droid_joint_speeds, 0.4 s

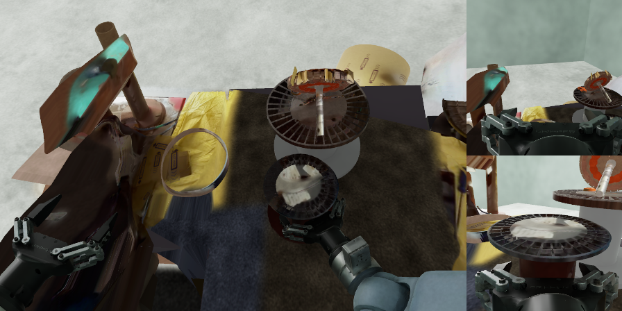R joints -157 -57 82 99 82 30 39, 594 13 73, 82 51 -26, 52 -85 0, 104. L joints 122 -34 -110 -140 -90 34 -2, 421 326 373, 92 -26 -29, -27 -96 0, 104. Camera 159 -2 925, 53 17 -83, 9 -99 -14

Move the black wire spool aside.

[0.03, -0.04, -0.04, -0.02, 0.04, 0.03, 0.00, 0.00, 0.00, 0.00, 0.00, 0.00, 0.00, 0.00, 0.00, 0.00]
